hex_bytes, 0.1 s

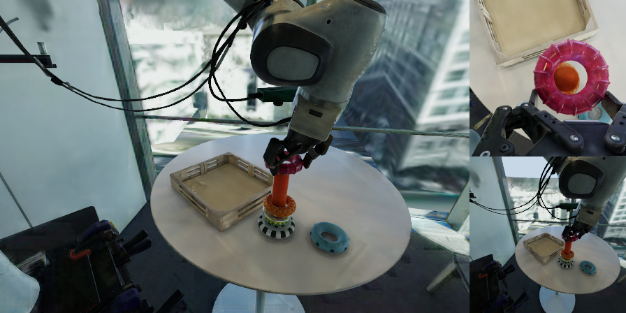R 130 279 463, -12 94 33, 94 -1 35, 86. Camera 489, 0 47 88, 100 0 0

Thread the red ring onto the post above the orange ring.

7DE80685A8008008004DE
